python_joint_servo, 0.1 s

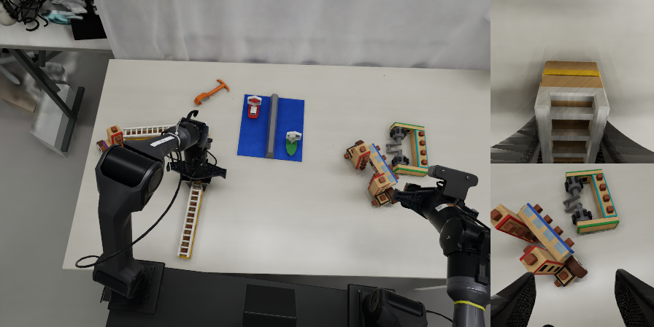R joints -14 53 -38 4 40 -6, 249 -351 229, 63 -11 -77, -17 -99 0, 62. L joints -18 120 -67 -6 58 -12, 280 190 16, -28 0 -96, -2 -100 0, 31. Camera -38 35 950, 39 3 -92, 11 -99 2
right.servo_j([-0.238, 0.929, -0.655, 0.071, 0.698, -0.111])
right.gripper.move(0.062)
left.servo_j([-0.312, 2.089, -1.165, -0.113, 1.006, -0.216])
left.gripper.move(0.031)

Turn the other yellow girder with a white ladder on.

right.gripper.move(0.063)
left.servo_j([-0.309, 2.092, -1.168, -0.109, 0.998, -0.214])
left.gripper.move(0.032)
